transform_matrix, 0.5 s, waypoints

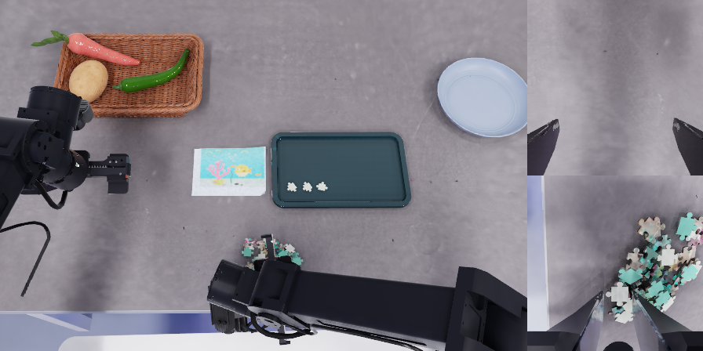R 167 -44 27, 35 -8 -93, 93 11 34, 22. L 312 264 139, 24 0 -97, -1 -100 0, 87. Camera -4 -3 848, 41 -2 -91, -3 -100 1
right matrix: -0.078 0.933 0.351 0.167 0.991 0.112 -0.077 -0.044 -0.111 0.342 -0.933 0.027; gripper: 0.022
left matrix: 0.972 -0.011 0.235 0.312 -0.011 -1.000 -0.001 0.264 0.235 -0.002 -0.972 0.139; gripper: 0.087

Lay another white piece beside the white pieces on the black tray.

right matrix: -0.078 0.934 0.347 0.169 0.990 0.112 -0.081 -0.044 -0.115 0.338 -0.934 0.020
left matrix: 0.972 -0.011 0.236 0.312 -0.011 -1.000 0.000 0.264 0.236 -0.003 -0.972 0.139; gripper: 0.088
